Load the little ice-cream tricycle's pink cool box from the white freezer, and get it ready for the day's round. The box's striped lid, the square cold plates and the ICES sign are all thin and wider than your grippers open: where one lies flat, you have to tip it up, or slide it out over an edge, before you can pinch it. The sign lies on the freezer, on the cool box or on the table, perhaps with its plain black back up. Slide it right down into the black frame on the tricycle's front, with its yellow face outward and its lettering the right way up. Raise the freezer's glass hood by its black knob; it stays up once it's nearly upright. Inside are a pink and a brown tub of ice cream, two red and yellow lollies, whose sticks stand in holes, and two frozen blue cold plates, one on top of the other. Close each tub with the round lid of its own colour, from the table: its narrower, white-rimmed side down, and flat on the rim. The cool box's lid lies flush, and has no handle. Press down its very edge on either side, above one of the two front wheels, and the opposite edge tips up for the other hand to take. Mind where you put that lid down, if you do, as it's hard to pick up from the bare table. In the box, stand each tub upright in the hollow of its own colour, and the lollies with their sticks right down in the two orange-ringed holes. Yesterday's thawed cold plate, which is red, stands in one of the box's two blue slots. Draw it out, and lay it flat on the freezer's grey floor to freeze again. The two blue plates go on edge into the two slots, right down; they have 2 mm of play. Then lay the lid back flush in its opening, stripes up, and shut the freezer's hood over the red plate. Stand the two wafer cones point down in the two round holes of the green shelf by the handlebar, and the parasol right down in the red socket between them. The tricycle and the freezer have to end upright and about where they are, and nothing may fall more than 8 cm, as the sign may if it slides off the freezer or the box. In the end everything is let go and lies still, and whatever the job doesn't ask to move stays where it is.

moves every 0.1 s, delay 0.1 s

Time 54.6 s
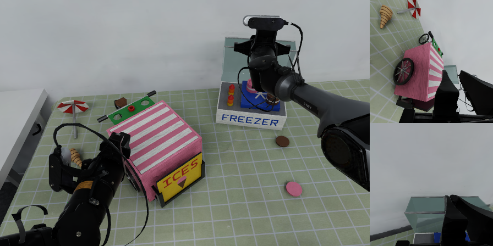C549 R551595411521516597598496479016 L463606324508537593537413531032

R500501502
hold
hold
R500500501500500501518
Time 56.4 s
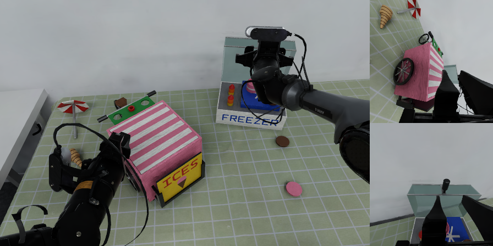C549 R552600400520523595598496481054 L463606324508537593537413531032

R500506474497498500500
R500509470496497500500
R501514464494496500500
R499507474496496500500
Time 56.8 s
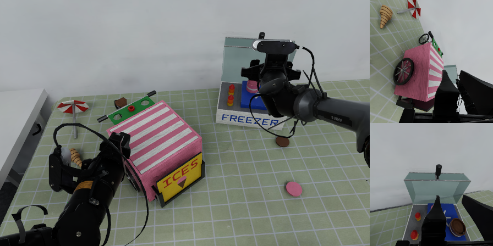C549 R554605390519530594598495482055 L463606324508537593537413531032

R498507474496496500500
R499510470496496500500
R501515464494496501500
R499509475496497501500
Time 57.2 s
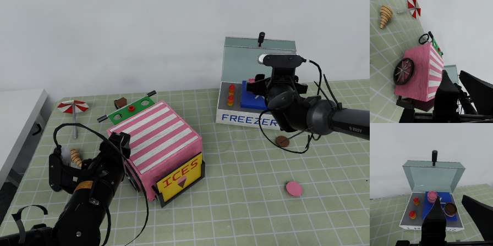C549 R555611380516537592599494485055 L463606324508537593537413531032

R498509475496496500500
R500511471496496500500
R501515464494496500500
R499510474496497501500
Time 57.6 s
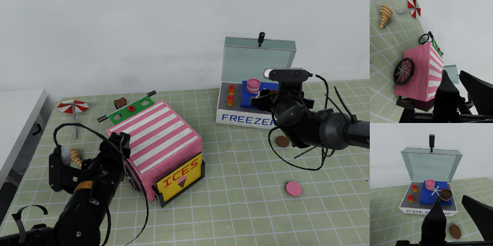C549 R557617368513545589599494488055 L463606324508537593537413531032

R499510474496496501500
R499512470495496501500
R501516464494496500500
R500511474496497500500
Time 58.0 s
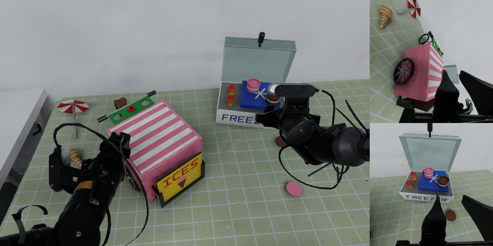C549 R558622360511550586599495491055 L463606324508537593537413531032

R500511474496497500500
R500512470495496501500
R501516464494496501500
R500511474496496500500
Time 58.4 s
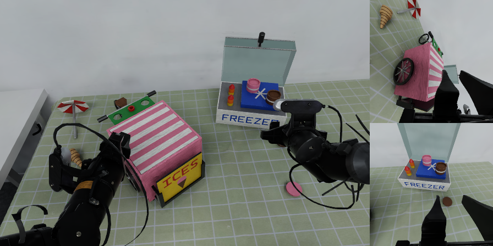C549 R560627349509556582600495493055 L463606324508537593537413531032

R500512474496496500500
R501513470495496500500
R502517464493496501500
R501512474495497501500
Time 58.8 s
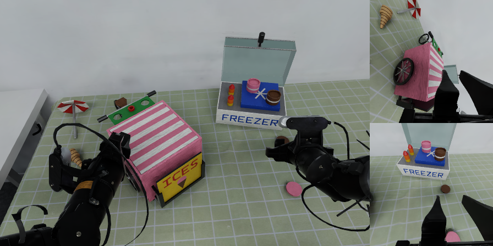C549 R561633339506562578600495496055 L463606324508537593537413531032

R501512474495497501500
R501513470495497500500
R502515466494497500500
R501512473495497500500
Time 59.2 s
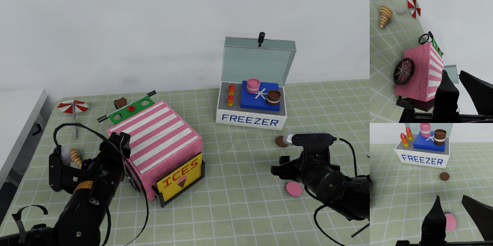C549 R562638329504568573600496498055 L463606324508537593537413531032

R500509477496497500500
R499508480497497500500
R500507481497497500500
R499506483497497500500
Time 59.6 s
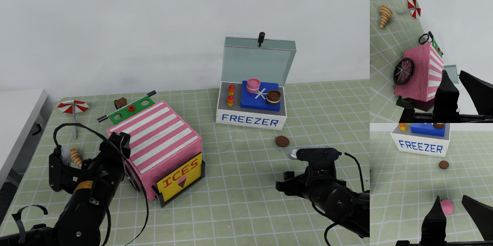C549 R564642320503573568600496500055 L463606324508537593537413531032

R499504486498498500500
R499503489
R499503490499498500500
R499502491
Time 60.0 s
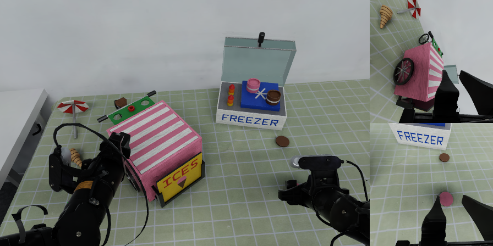C549 R564644317503575566600496501055 L463606324508537593537413531032

R499501492500498500500
R499502492499498500500
R498500495
R498499497
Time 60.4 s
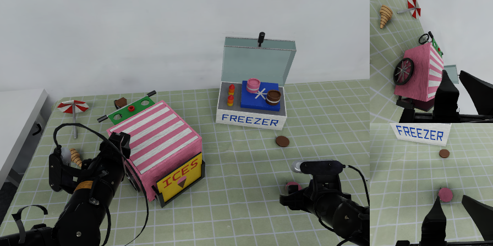C549 R564645314502576565600496501055 L463606324508537593537413531032

R498499498
R498499498
R498499498
R498499499
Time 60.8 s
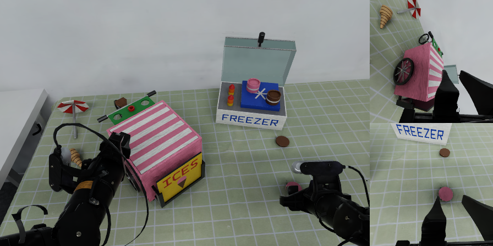C549 R564645314502577564600496502055 L463606324508537593537413531032

R499498500
hold
hold
hold
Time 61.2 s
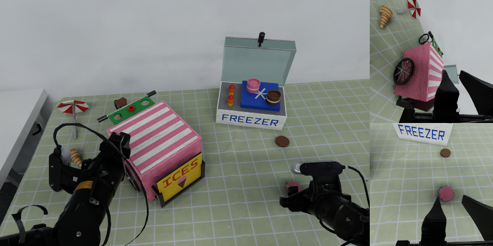C549 R564645314501576565600496503055 L463606324508537593537413531032

hold
R500505504
R500510507501500501500
R500511508
R501511509
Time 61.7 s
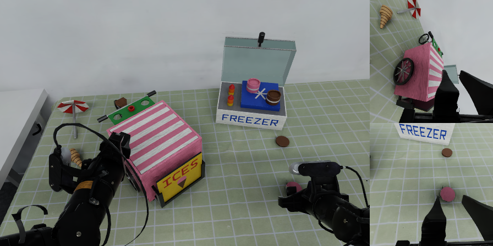C549 R563646314500576565600497504055 L463606324508537593537413531032

R502510509
R503509509
R503507511
R502506511
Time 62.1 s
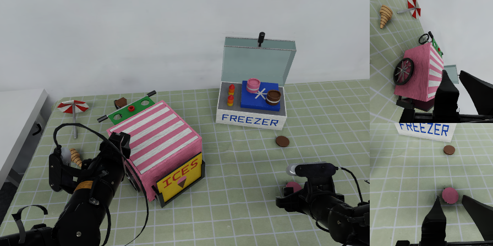C549 R563650316499576565600497504055 L463606324508537593537413531032

R502506511
R502505509
R503503507
R503502506
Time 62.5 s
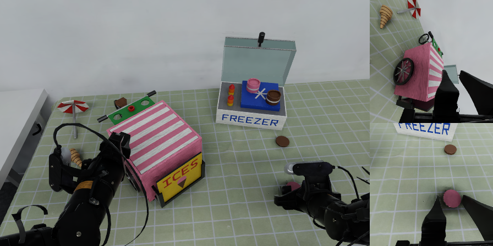C549 R563651317499576565600497504055 L463606324508537593537413531032

R503501505501502500495
R503501505501502500495
R503501505501502500493
R502500504500501500493
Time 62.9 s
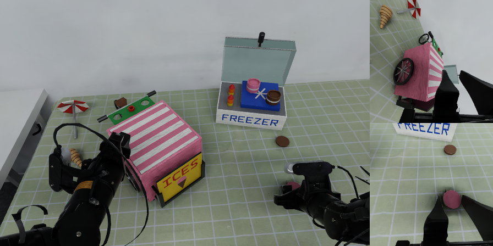C549 R563652318500576565600497503049 L463606324508537593537413531032

R501500502500501500493
R501500500500500499493
R501501499499500499493
R500501499499500500493
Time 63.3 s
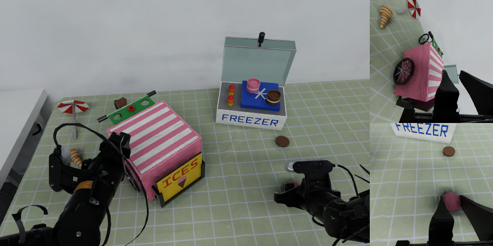C549 R563651319500575566600497503040 L463606324508537593537413531032

R500501499500500500493
R500501499500500500495
R500501499500500500495
R500501499499500500506
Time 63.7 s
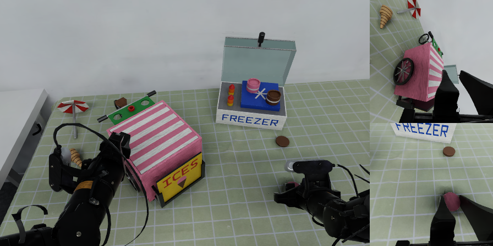C549 R563651319500575566600497503038 L463606324508537593537413531032

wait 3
R500484501500499502500
R500467503500498503500
R499456520501497505500
R497454536501496507500
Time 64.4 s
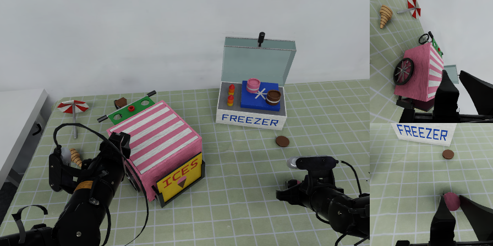C549 R563646320498576565600499504038 L463606324508537593537413531032

R493461542501495506500
R490467540501495505500
R489472537500496504500
R493482525500497503500
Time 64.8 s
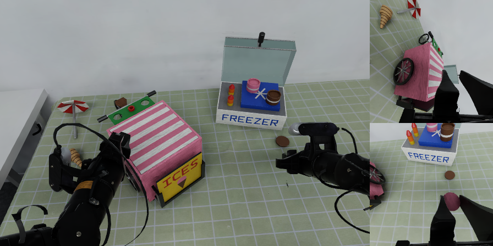C549 R561634333489575566599507508038 L463606324508537593537413531032

R492485524
R491485528499498501500
R488481535
R493485525
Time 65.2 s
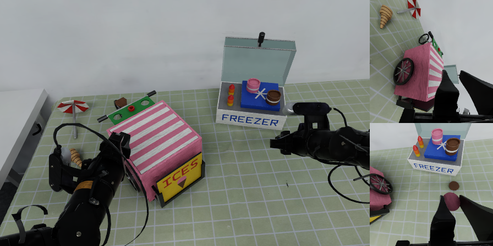C549 R558629343485575565599511510038 L463606324508537593537413531032

R493485525
R491485529499500498500
R488481536
R487480538500502498500
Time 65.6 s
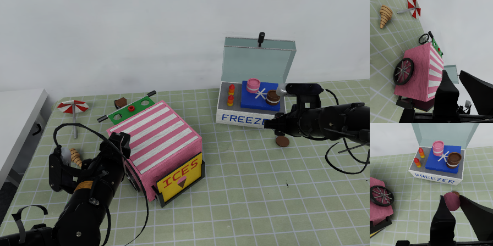C549 R556625353487576564599510509038 L463606324508537593537413531032

R487481538500502497500
R487483538500503496500
R488485539501504495500
R488487539501505495500
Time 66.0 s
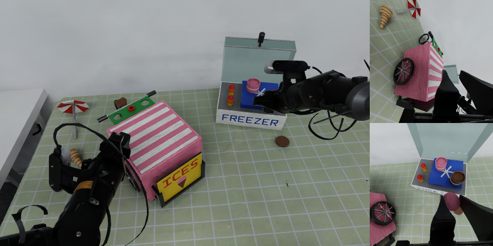C549 R552620367491576564600508506038 L463606324508537593537413531032

R489489537501505495500
R492491526501503496500
R495495521501503496500
R497497519502503496500
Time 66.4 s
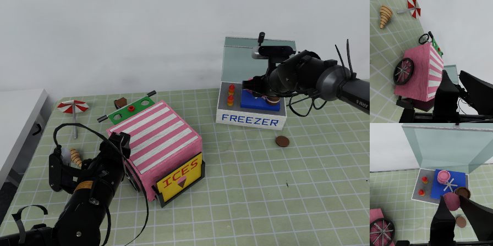C549 R549618378497577564600503501038 L463606324508537593537413531032

R498498519502503497500
R498498517502503497500
R498497514502502497500
R497496511502502498500
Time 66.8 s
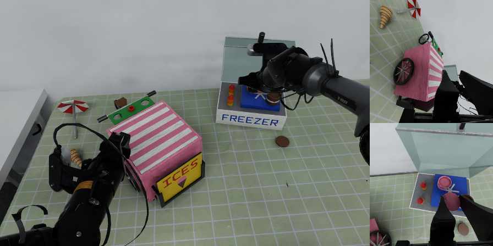C549 R549620384502576564600500497038 L463606324508537593537413531032

R497495509
R498494509502501498500
R498494509502501497500
R498495509502501497500
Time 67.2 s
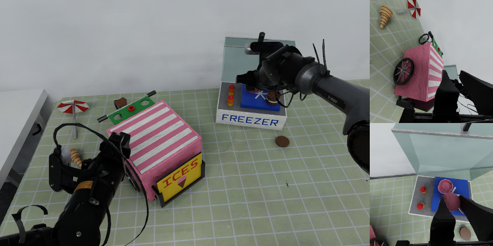C549 R548621388504576565600499495038 L463606324508537593537413531032

R498494506
R498494503
R499493501
R498492501
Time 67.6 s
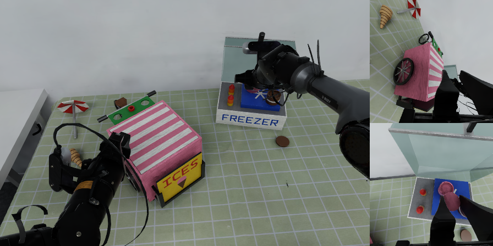C549 R548622389506576565600497494038 L463606324508537593537413531032

R498492501
R498492501
R499493501
R499495500
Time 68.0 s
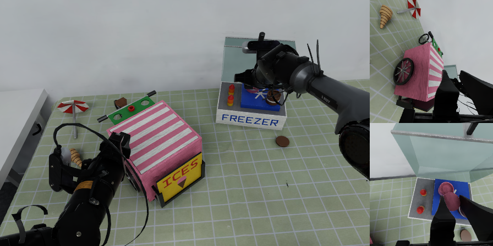C549 R548621389506576565600496494038 L463606324508537593537413531032

R500496500
R500496500
R500497500
R500497500
R500497500
R500498500
hold
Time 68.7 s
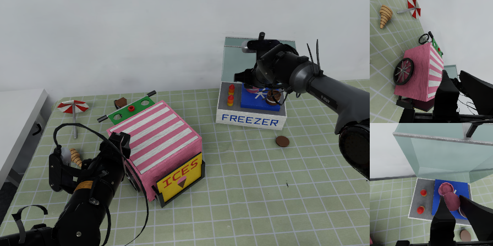C549 R548621389507575565600496494038 L463606324508537593537413531032

hold
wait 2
R502501509495500501500
R503502515492500501500
R504505517490500501500
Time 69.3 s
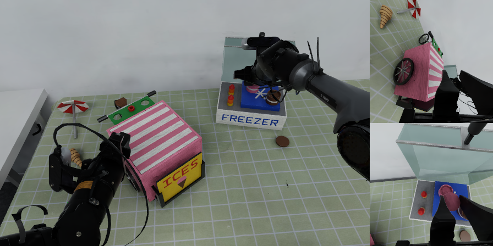C549 R547618392506575565600497494038 L463606324508537593537413531032

R506513509490500500500
R506517507490500500500
R505518507491500500500
R504516506493500501500
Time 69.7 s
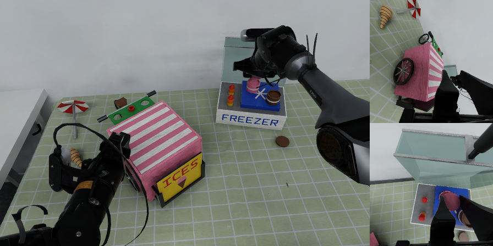C549 R548618397506580559600497495038 L463606324508537593537413531032

R504518503494500500500
R503518501496500500500
R502517501499500500500
R500516501501499500500
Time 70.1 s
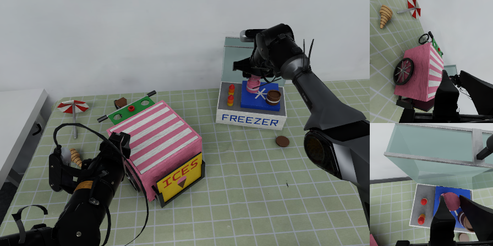C549 R548621397506583556600497495038 L463606324508537593537413531032

R499512503508499500500
R499505504514500500500
R500502505512500501500
R498502504507499501500
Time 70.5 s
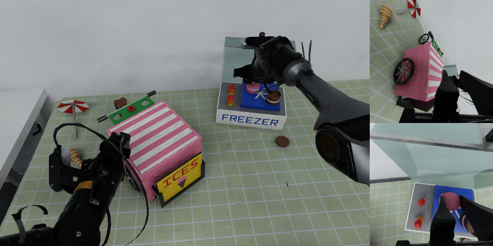C549 R549624397507578562600496494038 L463606324508537593537413531032

R499502502
hold
hold
hold
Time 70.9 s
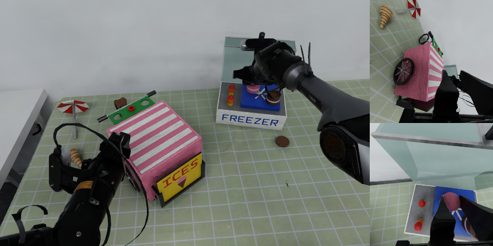C549 R549624397506576565600497495038 L463606324508537593537413531032

hold
hold
hold
hold
